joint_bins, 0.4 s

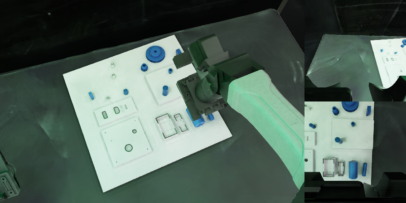R joints 5 108 90 -55 1 -2, 381 -219 91, 29 2 -96, 12 -99 1, 51. L joints 1 72 72 -41 0 0, 340 254 222, 75 1 -66, 1 -100 0, 73. Camera 157 -8 767, 40 -13 -91, -31 -95 0

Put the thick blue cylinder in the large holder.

128 131 128 129 128 129 179 128 128 128 128 128 128 252
